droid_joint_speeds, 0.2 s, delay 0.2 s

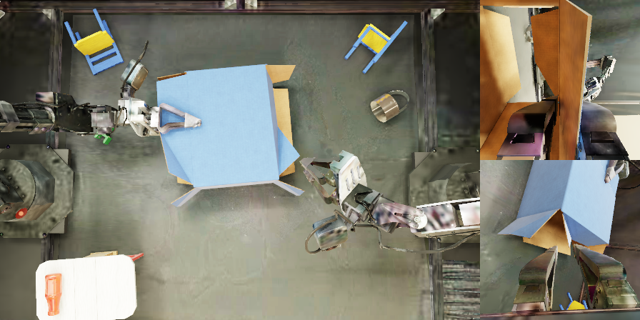R joints 12 -21 54 -71 35 28, 44 -127 151, 41 67 -62, 59 32 74, 21. L joints 39 15 60 40 -79 -100, 131 85 143, 2 -100 0, 1 0 100, 3. Camera -11 -10 848, 10 1 -99, 1 -100 -1

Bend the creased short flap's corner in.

[-0.15, -0.05, -0.14, 0.84, -0.04, -0.27, 0.58, 0.00, 0.00, 0.00, 0.00, 0.00, 0.00, 1.00]
